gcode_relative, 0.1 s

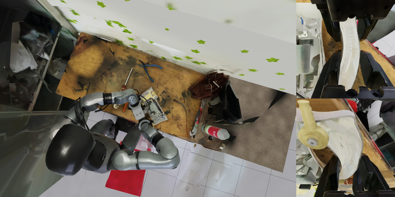R 167 -156 30, 22 24 -95, -75 67 0, 27. L 186 -135 40, -48 -42 -77, -67 74 2, 28. Camera 229 -167 940, 7 2 -100, 32 -95 0

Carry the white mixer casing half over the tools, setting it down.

T1 G91 G1 X0.5 Y0.0 Z5.9 A0.0 B0.0 C0.0 S0.0
T2 G91 G1 X-0.2 Y-0.2 Z6.4 A0.0 B0.0 C0.0 S0.0
